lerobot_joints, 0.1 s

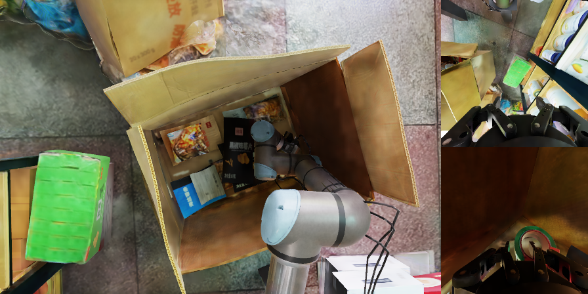R joints 65 -15 91 -150 -123 -62, 479 -486 68, -45 -39 -81, -66 75 1, 50. L joints 73 -125 112 -102 -81 -15, 373 313 822, 45 2 -89, 0 100 2, 87. Camera 662 -153 1352, -5 -6 -100, -35 -93 8
{"right_j1.pos": 64.7, "right_j2.pos": -15.0, "right_j3.pos": 91.2, "right_j4.pos": -149.8, "right_j5.pos": -122.8, "right_j6.pos": -61.6, "right_grip.pos": 57, "left_j1.pos": 72.6, "left_j2.pos": -125.4, "left_j3.pos": 112.5, "left_j4.pos": -102.1, "left_j5.pos": -81.2, "left_j6.pos": -15.4, "left_grip.pos": 99}

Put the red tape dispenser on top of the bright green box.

{"right_j1.pos": 64.2, "right_j2.pos": -14.3, "right_j3.pos": 91.2, "right_j4.pos": -150.9, "right_j5.pos": -122.9, "right_j6.pos": -62.1, "right_grip.pos": 57, "left_j1.pos": 72.6, "left_j2.pos": -125.4, "left_j3.pos": 112.5, "left_j4.pos": -102.1, "left_j5.pos": -81.2, "left_j6.pos": -15.4, "left_grip.pos": 100}
